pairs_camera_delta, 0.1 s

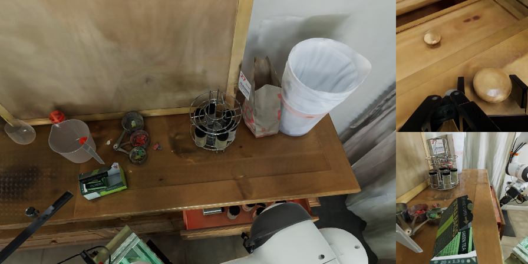R 206 412 1013, -45 -22 87, -86 -15 -49, 55. Camera 896, 0 -49 -87

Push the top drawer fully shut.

position x=-10 y=-57 z=+27 rotation rx=-1.6 ry=-0.1 rz=+0.1 grip=+1
